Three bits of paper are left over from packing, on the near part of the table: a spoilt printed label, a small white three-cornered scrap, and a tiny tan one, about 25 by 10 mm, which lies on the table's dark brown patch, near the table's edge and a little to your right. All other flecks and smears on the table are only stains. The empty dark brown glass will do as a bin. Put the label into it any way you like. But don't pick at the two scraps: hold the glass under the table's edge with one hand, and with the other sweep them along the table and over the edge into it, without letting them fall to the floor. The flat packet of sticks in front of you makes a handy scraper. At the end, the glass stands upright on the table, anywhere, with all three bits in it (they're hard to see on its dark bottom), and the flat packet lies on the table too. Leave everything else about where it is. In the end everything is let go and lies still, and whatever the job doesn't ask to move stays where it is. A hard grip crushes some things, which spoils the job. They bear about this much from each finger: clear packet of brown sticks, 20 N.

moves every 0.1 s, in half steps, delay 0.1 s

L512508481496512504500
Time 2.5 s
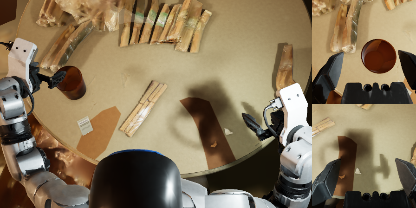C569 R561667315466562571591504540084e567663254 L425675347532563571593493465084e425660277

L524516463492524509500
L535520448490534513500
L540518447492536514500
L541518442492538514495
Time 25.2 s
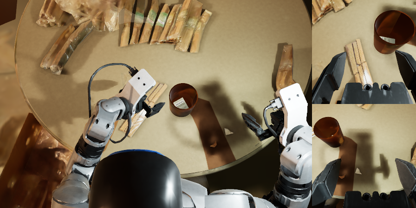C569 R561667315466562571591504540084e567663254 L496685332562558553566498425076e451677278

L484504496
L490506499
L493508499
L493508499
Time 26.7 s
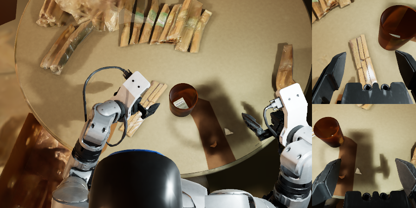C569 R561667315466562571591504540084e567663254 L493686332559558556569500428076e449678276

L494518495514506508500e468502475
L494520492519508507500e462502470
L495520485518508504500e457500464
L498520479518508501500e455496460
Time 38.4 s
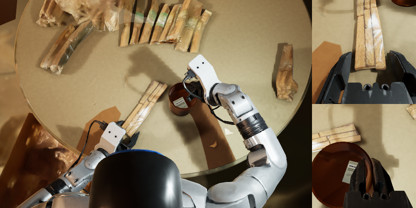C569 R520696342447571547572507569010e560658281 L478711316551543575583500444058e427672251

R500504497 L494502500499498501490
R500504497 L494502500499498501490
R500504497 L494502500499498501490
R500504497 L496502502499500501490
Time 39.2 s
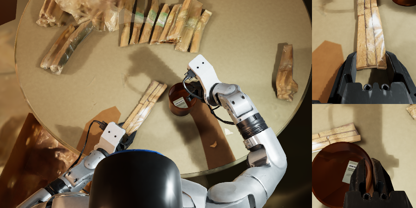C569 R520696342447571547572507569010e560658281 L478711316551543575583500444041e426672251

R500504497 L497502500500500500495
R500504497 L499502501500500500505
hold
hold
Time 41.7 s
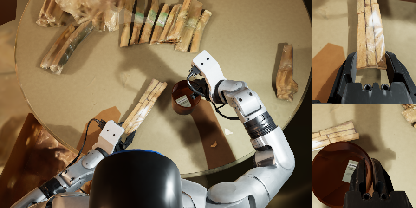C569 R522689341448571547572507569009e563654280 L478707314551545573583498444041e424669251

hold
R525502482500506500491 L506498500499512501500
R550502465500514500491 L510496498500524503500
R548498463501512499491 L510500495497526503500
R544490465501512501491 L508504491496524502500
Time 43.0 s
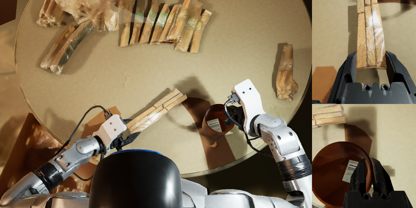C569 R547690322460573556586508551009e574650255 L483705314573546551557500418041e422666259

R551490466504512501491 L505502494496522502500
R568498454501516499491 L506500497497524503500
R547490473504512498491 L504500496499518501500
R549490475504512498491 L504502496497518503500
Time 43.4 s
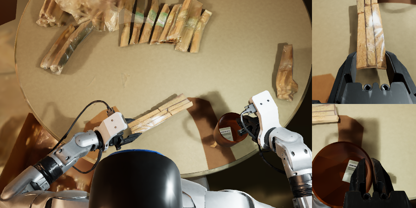C569 R556689315464572559589509544009e574646245 L485705314578547540546499411041e422665262

R558496464503514500491 L507500496497520503500
R571502451500518500491 L507500498499524501500
R557498469503514497491 L503502497496518502500
R556496467501514496491 L503502497497518500500
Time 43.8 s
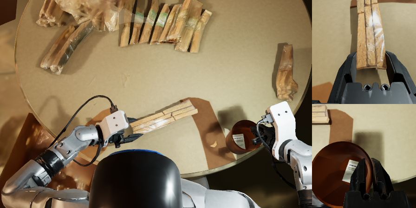C569 R565689309469571563593509537009e573645238 L486704313583548530535499406041e423665265

R562500457500516497491 L503500497499520501500
R575502447499518499491 L504500498499524501500
R558502462499514499491 L503500500499518501500
R557500460500514497491 L501500499497518503500
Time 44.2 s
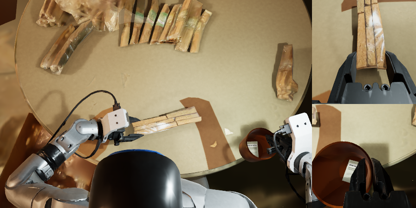C569 R575688302474570566595508529009e571643233 L488704312586548518522498402041e424665269

R564504450497516497491 L501500499497520503500
R576506440496520499491 L503498500499524501500
R558504456496516499491 L500500500499516501500
R555516453496516499491 L500502500499518501500
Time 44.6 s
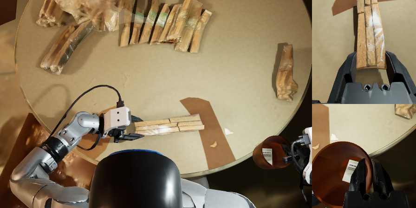C569 R585687296480570569597507521009e570643229 L489704312587549507509498400041e426665273

R558530447496516499491 L503500500499524501500
R559536443496518499491 L504498501499524501500
R533558457493512499491 L497508500497526503500
R509576470493508499491 L492516500499526501500
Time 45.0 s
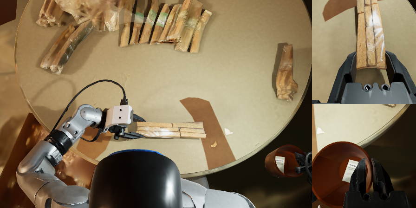C569 R593691291486569571599507513009e569646229 L490704311587549494494497400041e429666277

R498582476493504499491 L490518502499524501500
R496586475491504497491 L487512502499514501500
R495590473490504499491 L492504503
R494586472490502499491 L495500506
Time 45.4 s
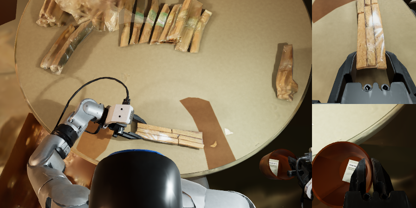C569 R593703290487568572599507511009e567653231 L489706310585549482481497402041e434667280

R494586472490502499491 L497496506
R492590471490502499491 L499496507
R491586469490502499491 L497496506
R485586469490502499491 L499496504
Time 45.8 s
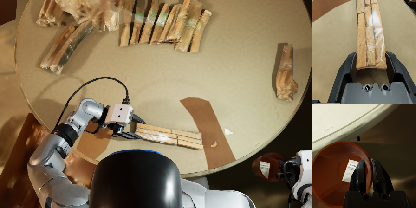C569 R591716291489568573599507509009e564661236 L489707311585550481481497402041e434667281

R478588471490502499491
R481572471489502500491
R463544476487504499491
R444522483490506499491
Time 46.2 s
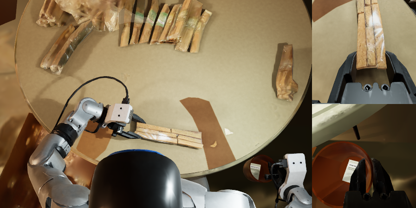C569 R588727290491568573600506506009e561667242 L489706311585550482481497402041e434666281

R445510494493504502491
R452506504496504502491
R455506501496506502491
R449510493493506504491
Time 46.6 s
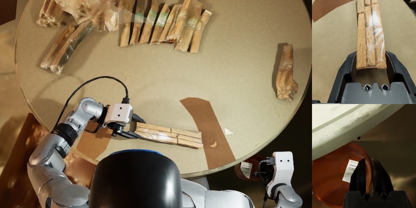C569 R581728292494569572600506503009e558667235 L489706311585549482481496402041e434666281

R462510491493504502491
R469508490493502502491
R470510485493502502491
R470512485493502502491
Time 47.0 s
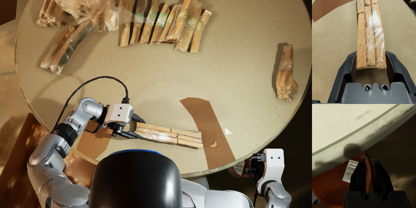C569 R575727294496569572600506500009e556668232 L489706311585549482481496402041e434666281

R473512485494502503491
R477512484493502502491
R478512482493502502491
R477512484493502502491
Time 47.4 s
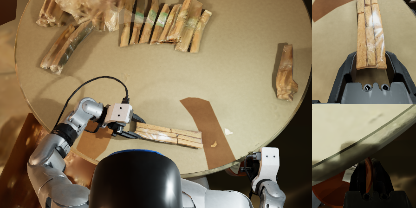C569 R572727295497569573600506498009e554668231 L489706311585549482481496402041e434666281

R475512482493500502491
R480512481493500502491
R485512481493498502491
R488512481493498502491
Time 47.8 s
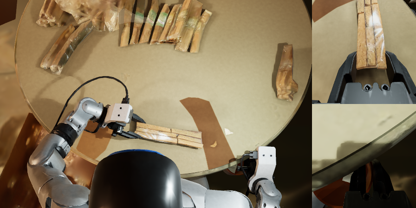C569 R570727295498569573600506497009e553668231 L489706311585549482481496402041e434666281

R490512479493498502491
R490512479493498502491
R488512481493498502491
R491510486
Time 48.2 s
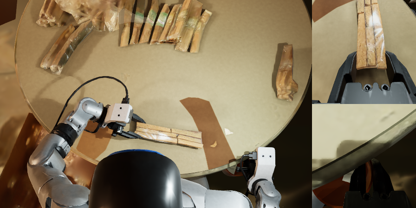C569 R570728294497570572600507497009e553668230 L489706311585549482481496402041e434666281

R497506492
R500502494
R498502496
hold
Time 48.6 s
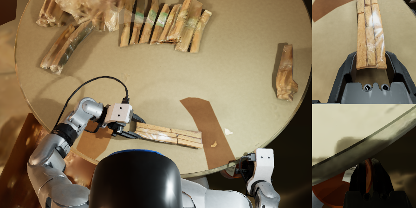C569 R569729293497571570600507498009e553668230 L489706311585549482481496402041e434666281

hold
hold
L506508497503502506509
L511516494503504511500
L518520492505506515500
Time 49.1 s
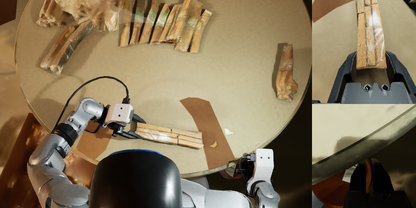C569 R569729293497571570600507498009e553668230 L489707311584550481481497402041e434666281

L525518494502506516500
L538512495503504511500
L542508496502502507500
L544508497500502508500
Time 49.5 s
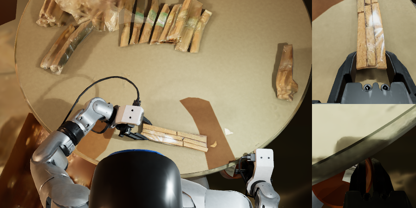C569 R569729293497571570600507498009e553668230 L494708310580557480478497402042e436666283

L545506499502502510500
L545504499503502511500
L545506499502500510500
L545506499503500508500
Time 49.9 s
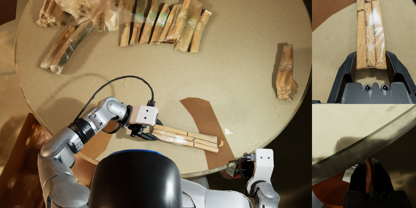C569 R569729293497571570600507498009e553668230 L502709310577560480478496403042e440667285

L544506500503500508500
L528504499503502506500
L525504499502500507500
L526504502503500506500
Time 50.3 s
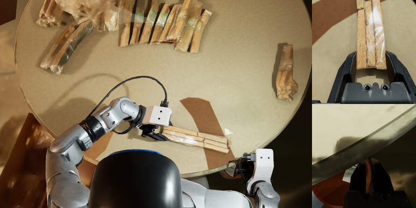C569 R569729293497571570600507498009e553668230 L509709310575563481478496403042e444667288

L528504502503500506500
L518502501
L501500501
L492498500
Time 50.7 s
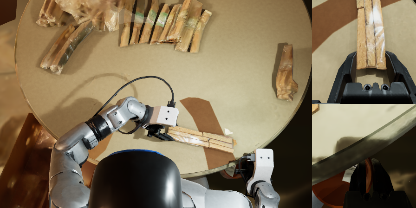C569 R569729293497571570600507498009e553668230 L513709310574565481478496402042e447667289

L489496500
L487494499
L487494499
L491494497
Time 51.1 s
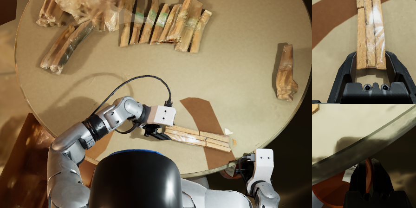C569 R569729293497571570600507498009e553668230 L510709310573566482478497402042e445666288

L500496497
L503496497
L504498498
L504498498
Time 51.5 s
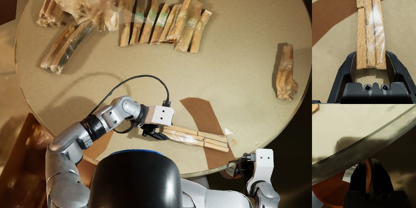C569 R569729293497571570600507498009e553668230 L509709310573566482478497402042e444666288

L504498498
L504498498
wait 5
L504486504500498500505
L509472508
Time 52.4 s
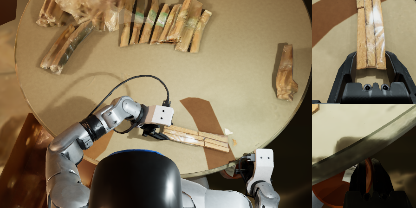C569 R569729293497571570600507498009e553668230 L509708310573566482478497402041e444666288

L513474510500484500500
L512484511501470499500
L512496511501462499500
L509500514501460499500
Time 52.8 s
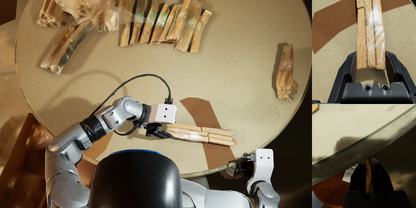C569 R569729293497571570600507498009e553668230 L512705311575565490489497401041e444666288

L510500515503460500500
L513500515503462500500
L509500511503474500500
L509500508501474499500
